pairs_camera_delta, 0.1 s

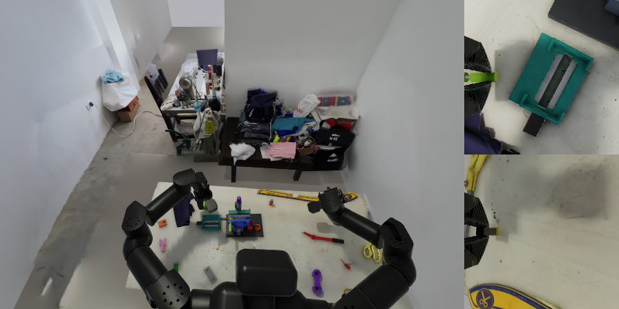R 585 314 1204, 56 51 65, -4 -77 63, 10. L -146 283 1247, -1 63 77, -88 36 -31, 13. Camera 1182, 1 -63 -77

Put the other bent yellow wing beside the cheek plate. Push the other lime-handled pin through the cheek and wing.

R: position x=-42 y=-24 z=-34 rotation rx=+2.1 ry=-10.7 rz=+10.0 grip=-10 | L: position x=+19 y=-19 z=-56 rotation rx=+4.4 ry=+2.4 rz=+0.8 grip=-13
